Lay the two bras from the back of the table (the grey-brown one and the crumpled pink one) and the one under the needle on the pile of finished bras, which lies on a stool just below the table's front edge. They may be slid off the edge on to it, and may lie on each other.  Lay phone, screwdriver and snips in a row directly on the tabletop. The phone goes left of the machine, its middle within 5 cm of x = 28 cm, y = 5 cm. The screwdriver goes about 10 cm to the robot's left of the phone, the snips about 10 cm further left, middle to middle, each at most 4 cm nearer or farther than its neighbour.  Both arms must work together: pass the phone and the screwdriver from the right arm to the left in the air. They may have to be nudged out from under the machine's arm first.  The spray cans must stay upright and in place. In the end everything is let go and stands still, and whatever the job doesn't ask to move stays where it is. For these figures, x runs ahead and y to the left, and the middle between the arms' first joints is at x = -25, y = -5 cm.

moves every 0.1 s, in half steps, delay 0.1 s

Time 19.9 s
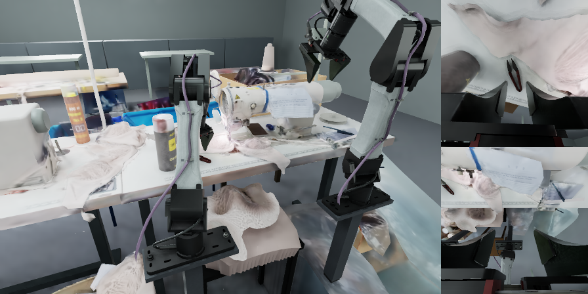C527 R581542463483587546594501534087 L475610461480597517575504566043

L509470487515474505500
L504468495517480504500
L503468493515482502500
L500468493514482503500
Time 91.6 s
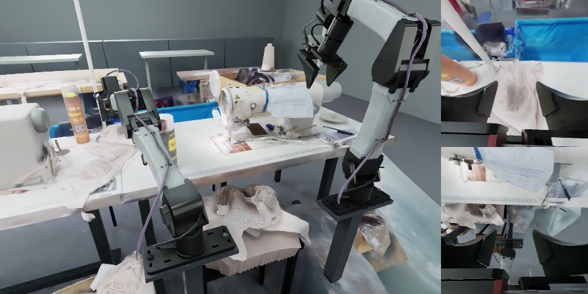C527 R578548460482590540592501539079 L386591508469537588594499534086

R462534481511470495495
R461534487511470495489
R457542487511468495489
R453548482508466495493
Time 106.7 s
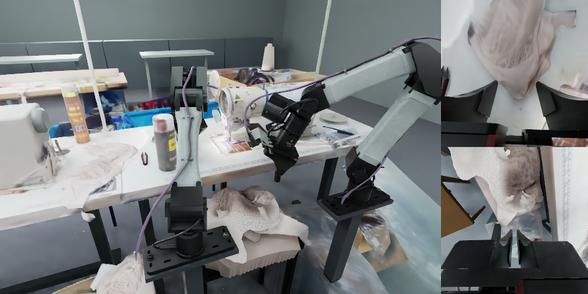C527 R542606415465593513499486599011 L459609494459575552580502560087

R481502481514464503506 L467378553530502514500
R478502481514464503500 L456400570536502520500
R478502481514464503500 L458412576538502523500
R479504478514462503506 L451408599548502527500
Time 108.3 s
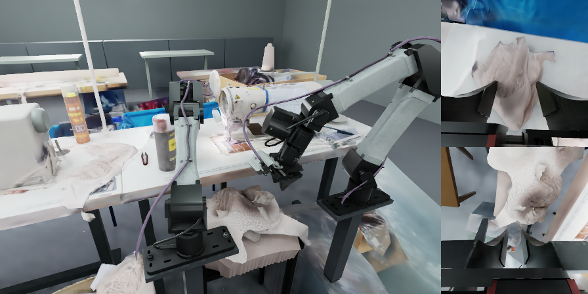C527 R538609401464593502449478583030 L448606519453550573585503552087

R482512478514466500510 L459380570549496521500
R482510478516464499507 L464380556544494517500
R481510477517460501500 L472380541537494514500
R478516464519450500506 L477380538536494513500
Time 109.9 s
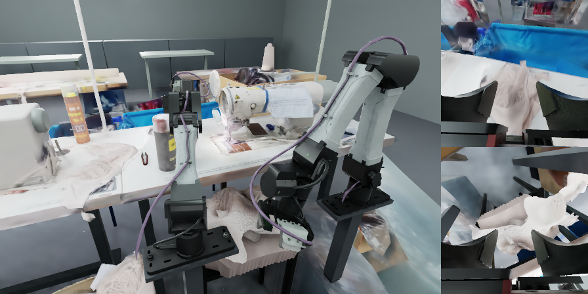C527 R531631375473596491404473503075 L441595530447527581584501554087

R457554458510462515509 L504476500
R461550463510466512506 L503480498
R457556465508470514500 L502488499
R447558465505474516500
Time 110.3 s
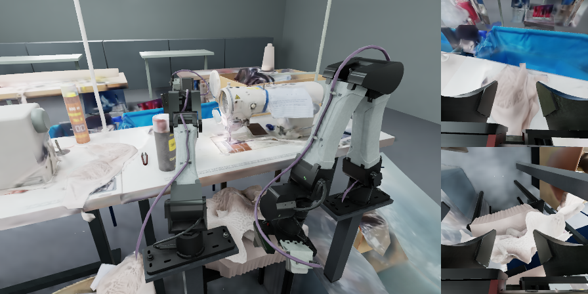C527 R530641370475596490404474486084 L441592530447525581584500554087

R449546468503480517500 L502510499
R449550471502486518500 L501516497
R448550474501490516500 L502516499
R453550478501494513500 L502514499
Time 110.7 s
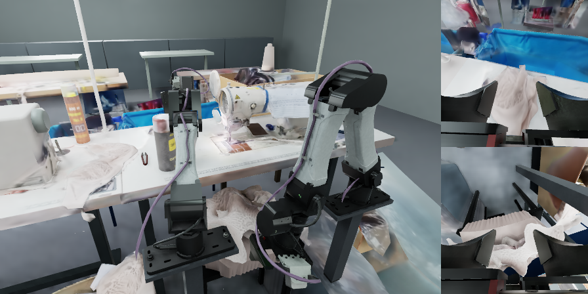C527 R527650368475596490406473478084 L441591531447524581584500554087

R458544482501494513500 L502512499
R462536484501496513500 L502512499
R465536486500496512500 L502512499
R469534489502496511500 L502510499
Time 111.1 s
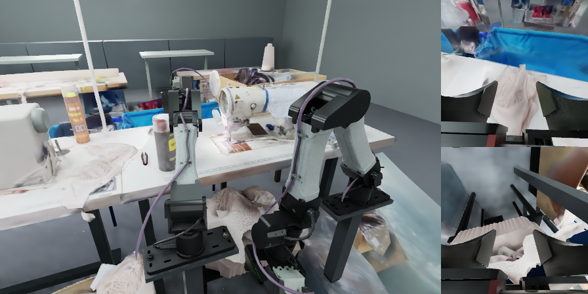C527 R523658366474596489407472477084 L441591530447525581584500554087

R473528491502498511500 L500510500
R476522492503498508500 L500510500
R477518493503498508500 L500510500
R480520494503498508500 L502510499
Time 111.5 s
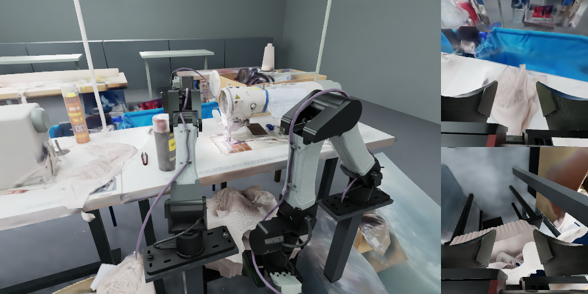C527 R522662365473595488407471476084 L441591530447525581584500554087

R483522496504498507500 L502510499
R485524498504498507500 L500510500
R485518498504498507500 L500510500
R485512498504498507500 L500508500
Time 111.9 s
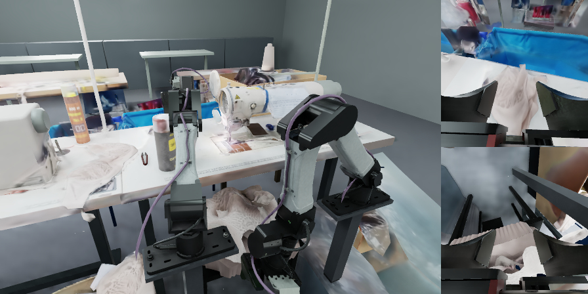C527 R521664365472595488408470476084 L441591530447525581584500554087

R485508498504498507500 L502508499
R487508499504498507500 L502508499
R488508500503498505500 L502508499
R491508501505498504500 L500508500
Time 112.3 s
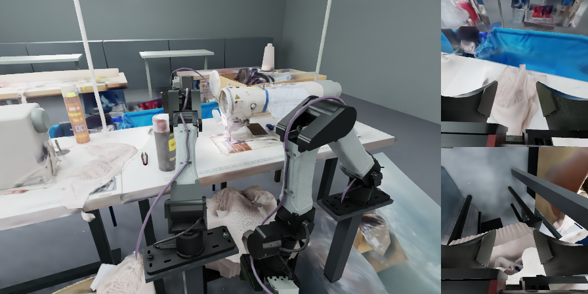C527 R520665364471595488408469476084 L441591530447525581584500554087

R491506501505498504500 L500508500
R493502500 L500506500
R496500498 L501504502
L500506500
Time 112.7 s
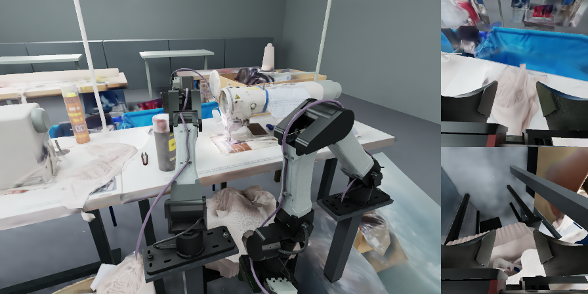C527 R519665365470595490408468475084 L441591530447525581584500554087

hold
hold
hold
hold
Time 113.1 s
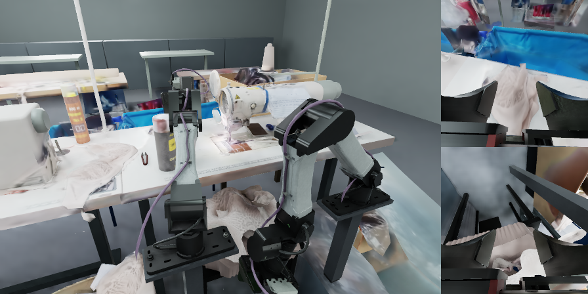C527 R519665365469595490409468475084 L441592530447526581584500554087

L500506507507502503486
L498510515510504505486
L496518528518506510465
L497520540526508515473
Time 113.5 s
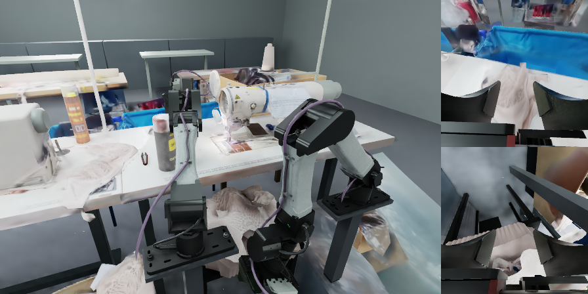C527 R519665365469595490409468475084 L441592531447524582584500554068

L497540537520506513483
L499546529516506511500
L499530522514504508500
L499506517515504505500
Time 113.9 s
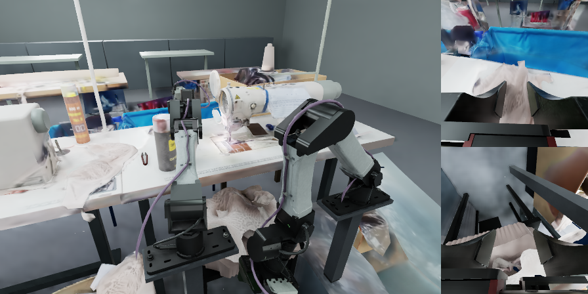C527 R519665365469595490409468475084 L440602534448518584585502552046

L500496514514502503500
L500506514511502503500
L499516513508502502500
L499520510507502503500
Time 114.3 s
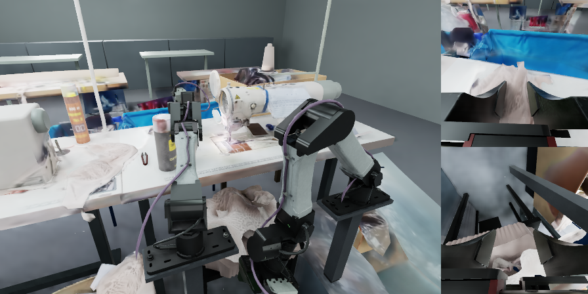C527 R519665365469595490409468475084 L440603535448514584585500552046

L498524508
L500528507
L500532507
L500538507
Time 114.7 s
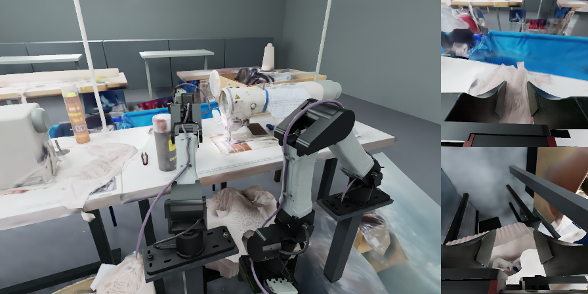C527 R519665365469595490409468475084 L440603535448512585585500552046

L500538504
L499538503
L501538502
L500538500
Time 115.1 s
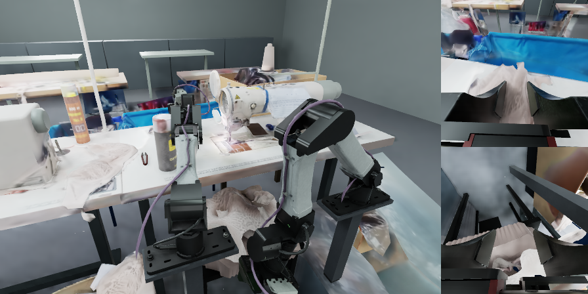C527 R519665365469595490409468475084 L440603536448510585585499552046

L500538500
L500538500
L501536502
L500536500493502500500
L501534497492502498500
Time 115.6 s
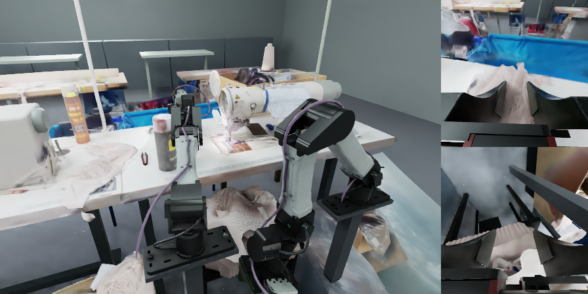C527 R519665365469595490409468475084 L440603537448507585585498552046

L502534496490502499500
L502534496490502499500
L501532494490502499500
L503532493492502498500
L504532491492502498500
L506532487491500496500
L508532486489500497500
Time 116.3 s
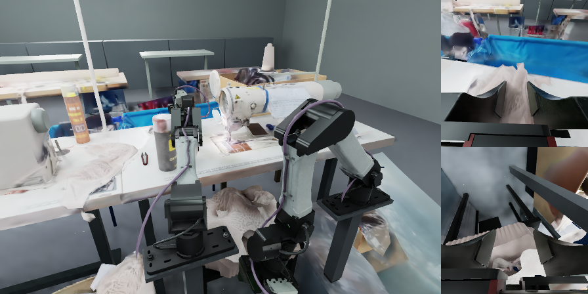C527 R519665365469595490409468475084 L440603537449505586586498551046

L512530478486500497500
L515530472483500496500
L517532463482500497500
L518530461483498496500
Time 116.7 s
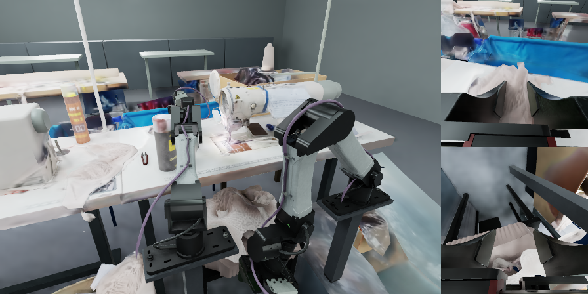C527 R519665365469595490409468475084 L440604535449504586586498551046

L526528455483498496500
L531526452483498496500
L540524444485498495500
L546524438485498495500
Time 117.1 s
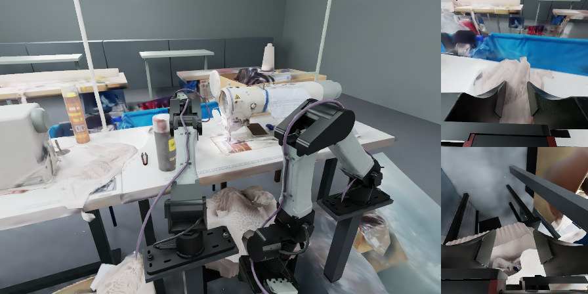C527 R519665365469595490409468475084 L441605529449506586586498551046

L552520432485498495500
L557518429487498494500
L558516426490496495500
L560512427490496495500
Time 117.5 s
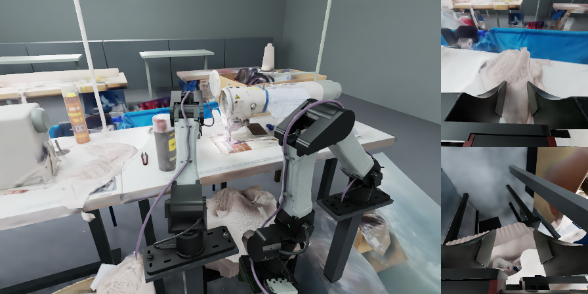C527 R519665365469595490409468475084 L446607520450509586586500550046

L556508432492498495500
L555502437494498494500
L545494451497498495500
L533484463498496497500
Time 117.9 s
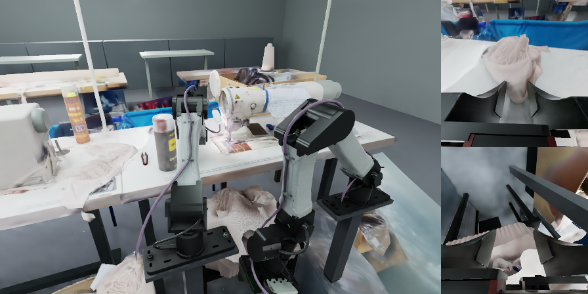C527 R519665365469595490409468475084 L452610510450512586586501550046

L523470476
L519462481498496497500
L515442486495496496500
L513424487494496494500
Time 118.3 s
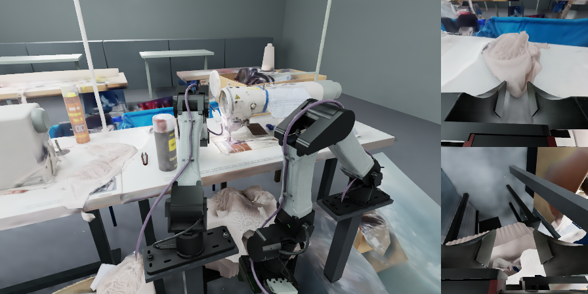C527 R519665365469595490409468475084 L454611508450513586587500550046

L511394488494496494500
L508368490497496495500
L507344496501496494500
L507346503511496495500
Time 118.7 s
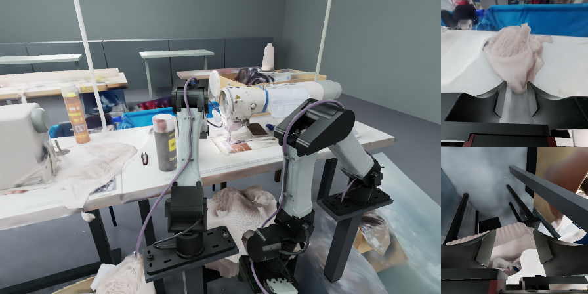C527 R519665365469595490409468475084 L454610505450524583586505550046

L506350513521496496500
L505334516524496497500
L503342517527496497500
L503338520529496498500
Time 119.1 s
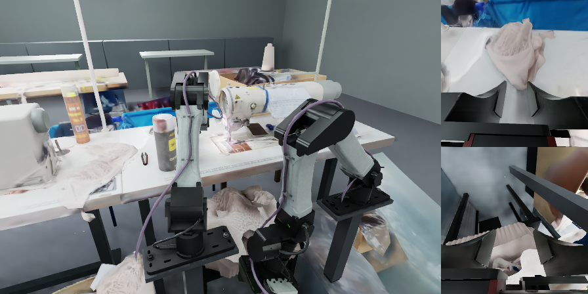C527 R519665365469595490409468475084 L455608503451534580586508550046

L504340521535496499500
L504348521535496499500
L503354520535496499500
L504352521537496498500
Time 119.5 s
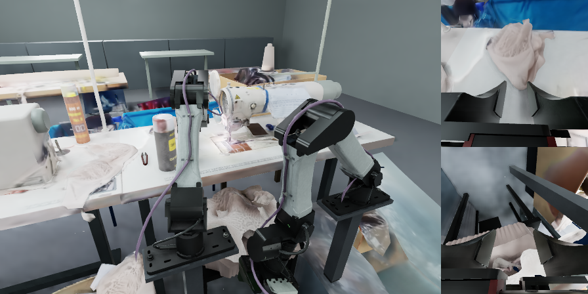C527 R519665365469595490409468475084 L455606503451535580586509550046

L504358521535498499500
L503370517529498498500
L502396511521498499500
L502438503511498498500
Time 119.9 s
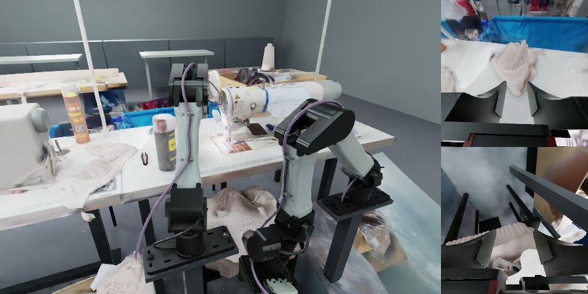C527 R519665365469595490409468475084 L455590506451526583586502551046

L501478497
L500504493
L500508493
L500506493
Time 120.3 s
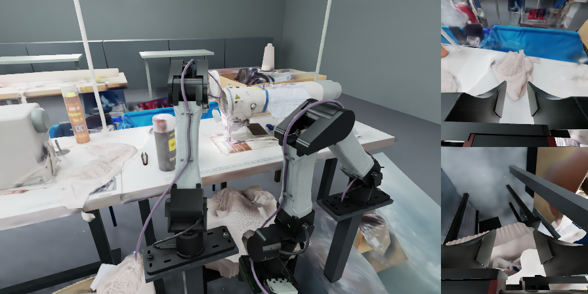C527 R519665365469595490409468475084 L455585507451522584586499551046

L501504494
L500502496
L500500496
L498498497
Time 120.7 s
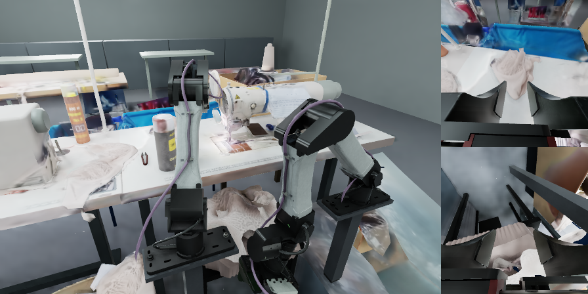C527 R519665365469595490409468475084 L455585507451524584586500551046

L498498497
hold
hold
hold
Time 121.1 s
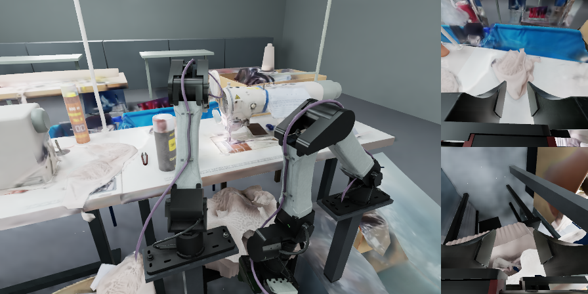C527 R519665365469595490409468475084 L455585506450524583586500551046

L499504498
L500504500
L499504498
L499506498
L500504500
L499504498
L499504498
L500504500
L500504500
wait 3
L500504507
L500506514500502500500
L497510537500506500487
L494516558500510500487
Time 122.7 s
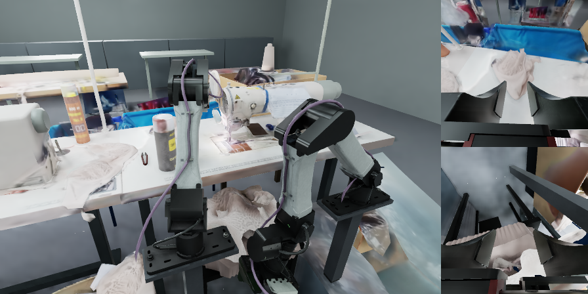C527 R519665365469595490409468475084 L455584506450523583586500551043

L492524585498514501478
L493552594494516501485
L491572576487514501491
L487578574485516502488
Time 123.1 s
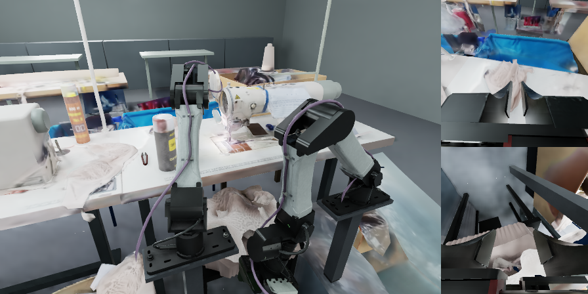C527 R519665365469595490409468475084 L456579517453518586587496548019

L488574578485518502489
L490560563488516503494
L487576555488514503493
L488596552486514504494
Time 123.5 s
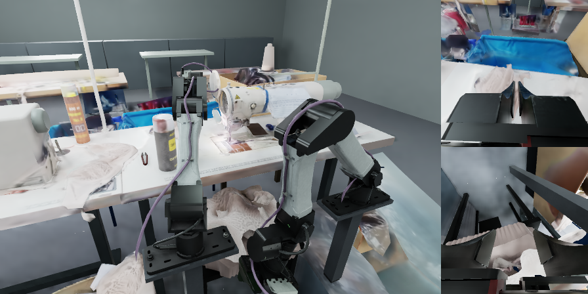C527 R519665365469595490409468475084 L454583528458518589590496544006

L486610553488514503500
L485630540485512502500
L487616520483510503500
L489600512488508503500
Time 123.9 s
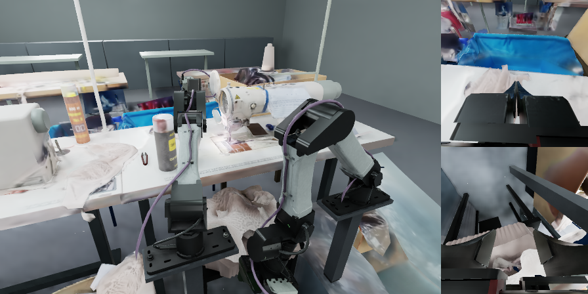C527 R519665365469595490409468475084 L453593536461520590592497540000

L489582509492506503500
L490564511497506502500
L491566508497506502500
L491566508498506504500
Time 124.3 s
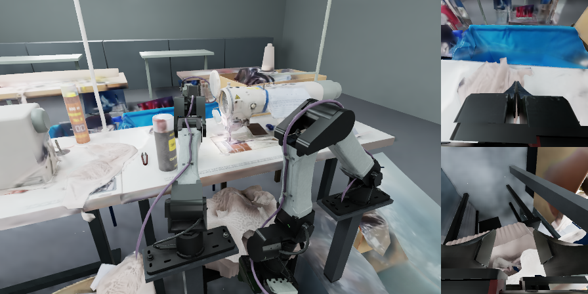C527 R519665365469595490409468475084 L453600536462524590592498539000

L490564506
L490566506
L489570505
L489578502
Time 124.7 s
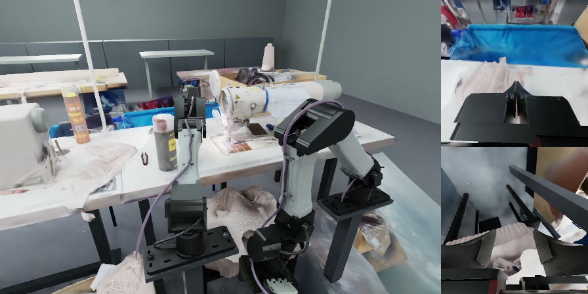C527 R519665365469595490409468475084 L453601537463522590592498539000

L489582502
L490586499495504503500
L491580501494504501500
L491574501494504501500
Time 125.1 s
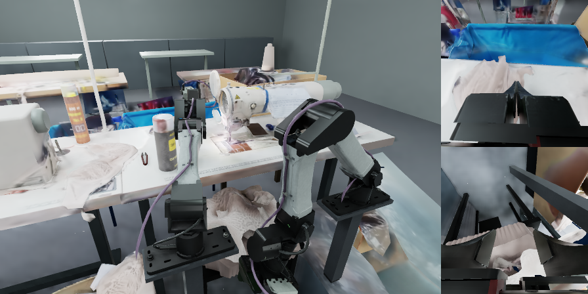C527 R519665365469595490409468475084 L453603537463522590592498539000

L489566502
L489560502
L489556502
L489556502
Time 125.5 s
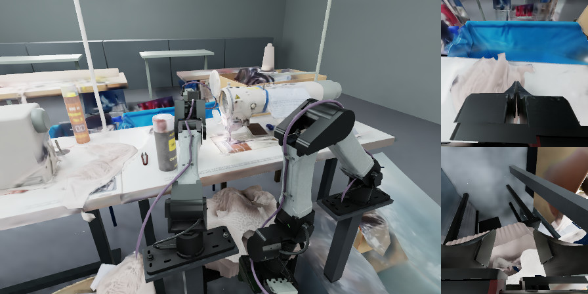C527 R519665365469595490409468475084 L453605536463523590592498539000

L491550501
L494532501
L496530498
L497528495494500501500
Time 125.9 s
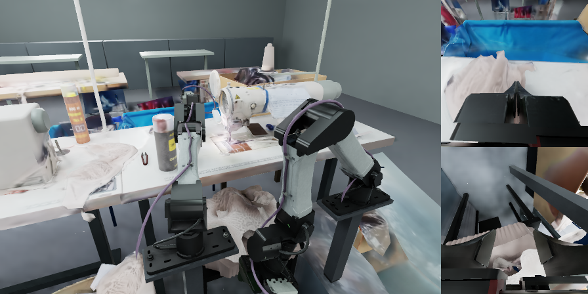C527 R519665365469595490409468475084 L453608537464521591593498537000

L497526495493500500500
L496526493493498500500
L497524492493498500500
L497524492493498500500
L497524492493498500500
L497524492493498500500
L499522494493498500500
L499522494493498500500
L497522492493500500500
L498522489493498500500
L496522486493498500500
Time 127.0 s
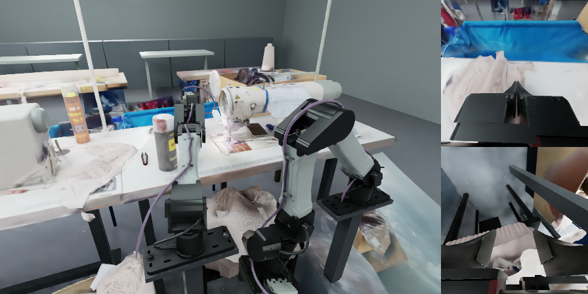C527 R519665365469595490409468475084 L453609538465520591593499536000

L496522482493498500500
L494520475492498498500
L491520468487496499500
L487520461485494498500
